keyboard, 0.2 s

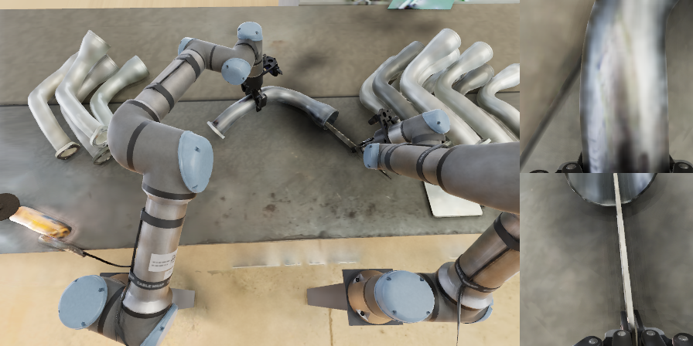R 376 942 519, -48 86 17, 74 30 60, 6. L -8 914 699, 4 99 -11, 58 -11 -80, 58. Camera 970, 1 91 40, 100 -2 0

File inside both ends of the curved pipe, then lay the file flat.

R> a8 r5 s7 j1 x6 L> x40
